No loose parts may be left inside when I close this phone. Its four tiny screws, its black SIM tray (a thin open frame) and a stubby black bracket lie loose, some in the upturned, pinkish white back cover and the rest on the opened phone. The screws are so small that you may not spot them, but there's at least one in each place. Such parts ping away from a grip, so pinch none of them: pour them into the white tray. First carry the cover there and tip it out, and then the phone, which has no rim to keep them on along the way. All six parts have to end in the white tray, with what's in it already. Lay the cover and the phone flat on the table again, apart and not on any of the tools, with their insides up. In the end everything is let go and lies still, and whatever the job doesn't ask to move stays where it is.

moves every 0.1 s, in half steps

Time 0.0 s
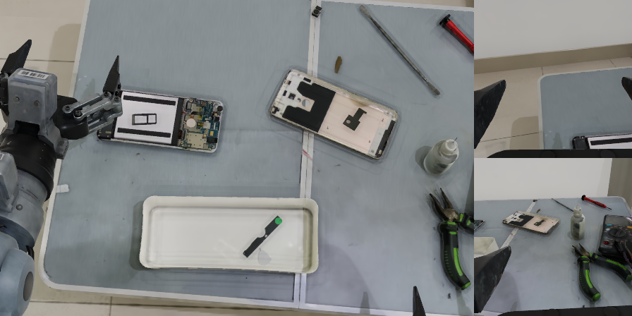C570 R565688289491528596600502509102e579631134 L461685355517527595598498482102e437679194

R489496524498496498487
R478494547496492497487
R470484565495482493490e571560551
R469486567491472491500e594562568
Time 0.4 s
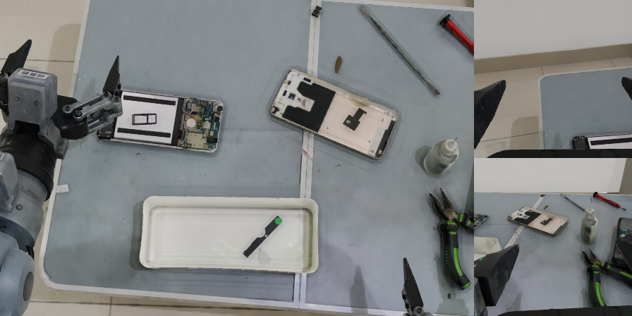C570 R561689297483534592598500518089e587639141 L461685355517527595598498482102e437679194

R471484569488468487500
R475484568488468487500
R473486570488468487500
R475492570488468487500
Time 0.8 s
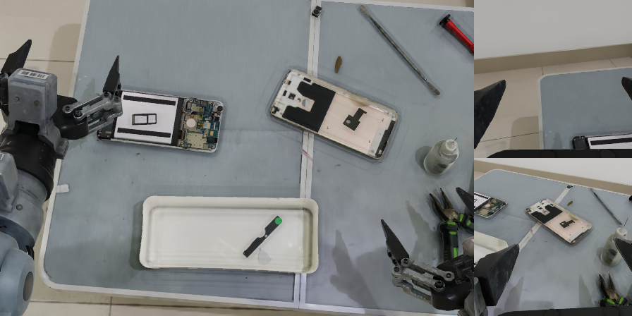C570 R554688310466547581591496541089e605651161 L461685355517527595598498482102e437679194

R477498568488468487500
R477504566488468485500e594516647
R477510566486468486500e594496655
R477514566486468486500
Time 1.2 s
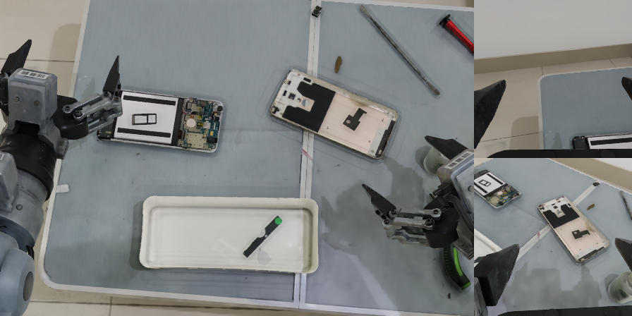C570 R549690322453558566578493562089e622653190 L461685355517527595598498482102e437679194

R479518565486468488500
R478522563484468488500e566444659
R484532561484470486500e549438655
R488536558486468484500
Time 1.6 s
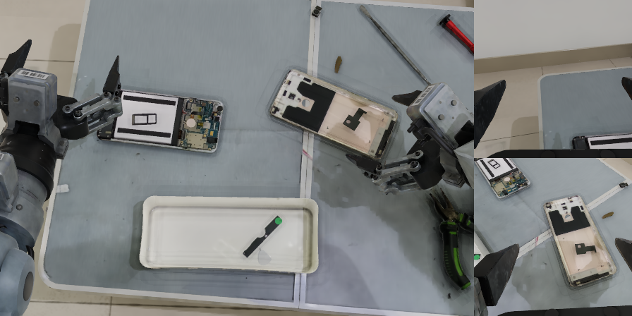C570 R543695333445569546561496579089e632646220 L461685355517527595598498482102e437679194

R483542555486468486500
R487540552486474488500
R493528535491484491500e490476578
R497526525495492495500e497478549
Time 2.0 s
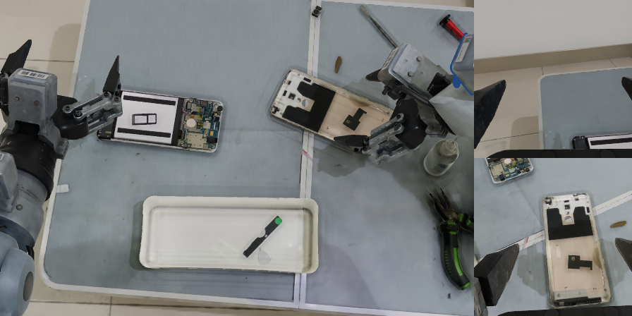C570 R540701341443576531547499588089e630644239 L461685355517527595598498482102e437679194

R500532518497494496500
R498532512496494499500
R497526510
R497520510498498498500
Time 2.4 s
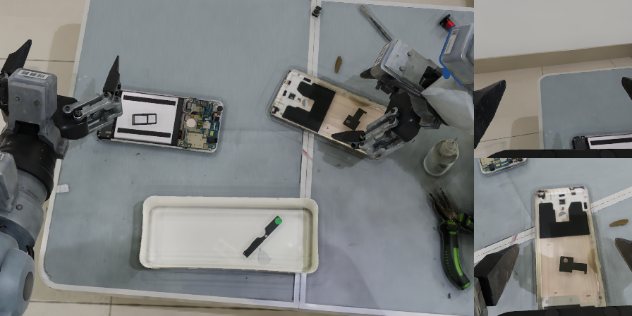C570 R540707344443578528544500590089e628643244 L461685355517527595598498482102e437679194

R497516506e498488518
R497514504498496498500e502484518
R503516506
R501516508
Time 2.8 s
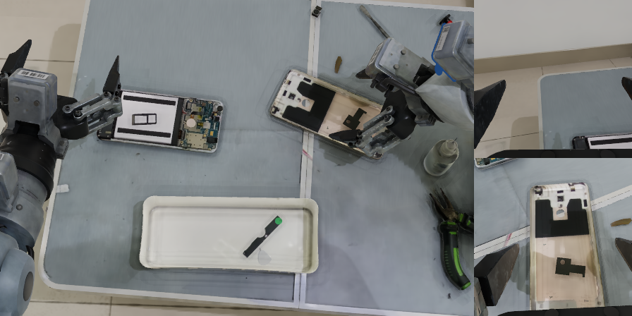C570 R539710345444578526542500591089e627642247 L461685355517527595598498482102e437679194

R497512504
R498506500
R500502500e503490508
Re503490508
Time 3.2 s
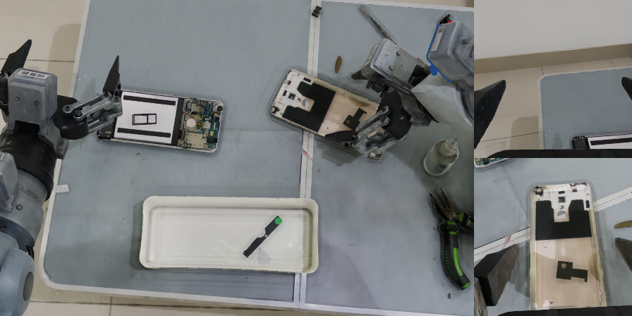C570 R538711345443578525542501591089e627642248 L461685355517527595598498482102e437679194

R504502501
hold
hold
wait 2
R498508500
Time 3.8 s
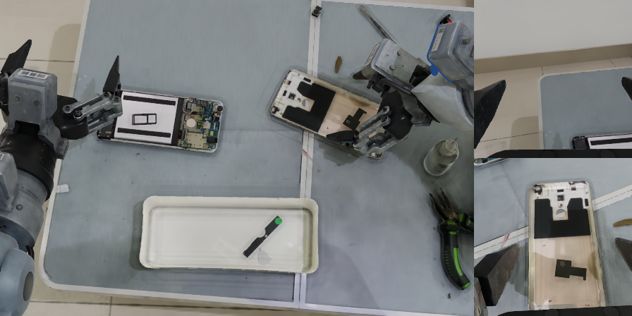C570 R539711346444578526542500591089e627641249 L461685355517527595598498482102e437679194

R496514501500498500500
R494516499
R494516497
R494516499
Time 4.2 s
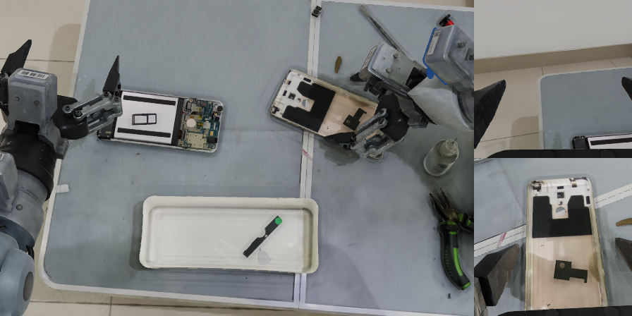C570 R538714346443578525541500591089e626642249 L461685355517527595598498482102e437679194

R494518499e499492510
R494514499e501488510
R500506498
hold
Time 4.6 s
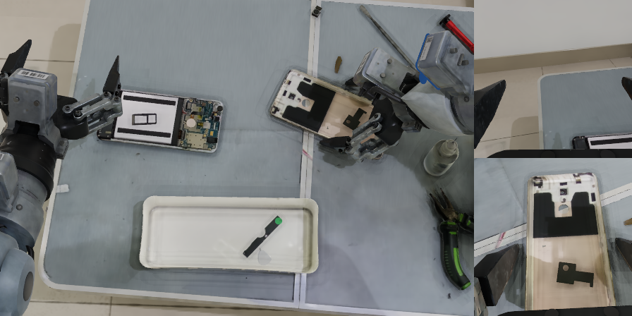C570 R537716345443579525541501591089e626641250 L461685355517527595598498482102e437679194

hold
hold
hold
R498500500500500500464
R498500500500500500464
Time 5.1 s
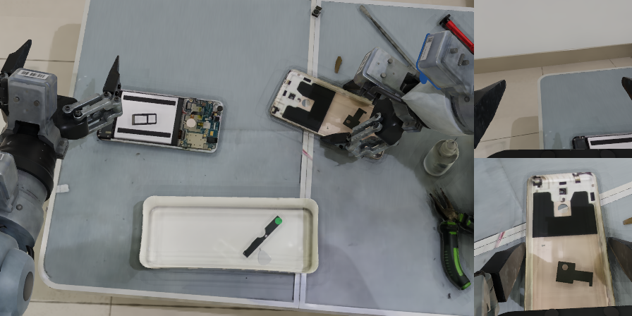C570 R537716345443578525541500591075e626641250 L461685355517527595598498482102e437679194

R500500500500500500475
R500500500500500498483
R500500500500500500483
R500500500500500500483
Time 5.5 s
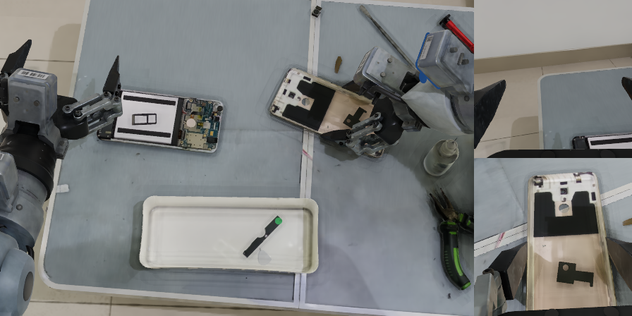C570 R537716346443579525541500591071e626640250 L461685355517527595598498482102e437679194

R500490498
R500476498
R495462495500488500490
R491452493500476500490
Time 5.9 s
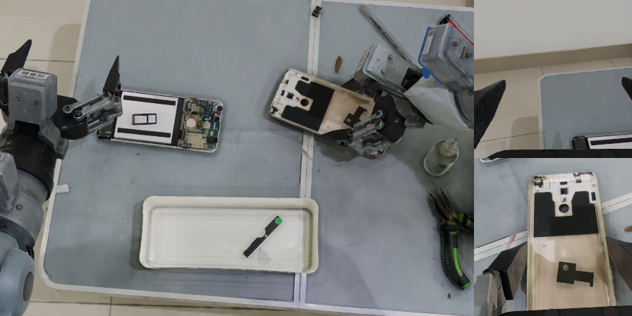C570 R536711344442579521535501594071e627638252 L461685355517527595598498482102e437679194

R491454491502470500490
R490458487502468500490
R490466485500476500490e501470526
R490472487500484500490e502474518
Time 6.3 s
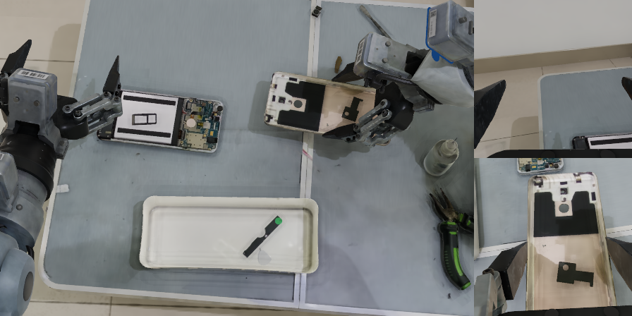C570 R534703341439579510517500599071e627633257 L461685355517527595598498482102e437679194

R495486491500490500490
R499494496
hold
hold
R489500481500494500490
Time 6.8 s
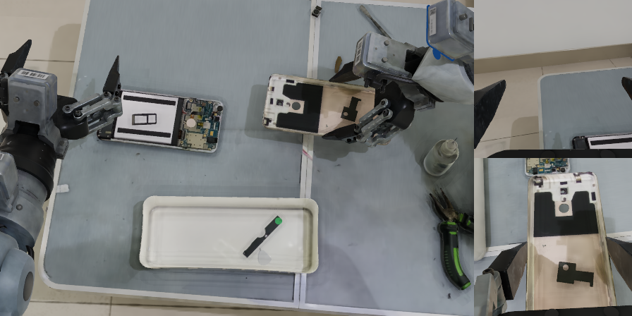C570 R533702340439579508514500599071e627632258 L461685355517527595598498482102e437679194

R477500465498486500490
R465498448498478500490
R458498441500474500490
R466498454500480500490
